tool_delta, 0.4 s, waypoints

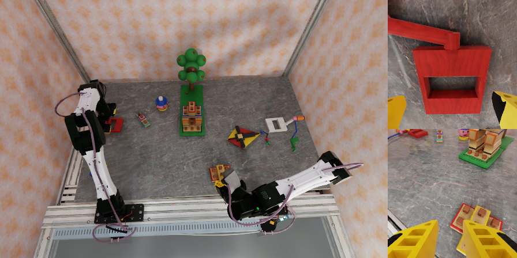R 112 845 270, -57 45 69, 77 0 64, 27. L -423 913 595, 1 100 -1, 2 1 100, 92. Camera 956, 0 85 52, 100 0 0

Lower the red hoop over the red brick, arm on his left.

R500500500500500500499 L501503526498501500501
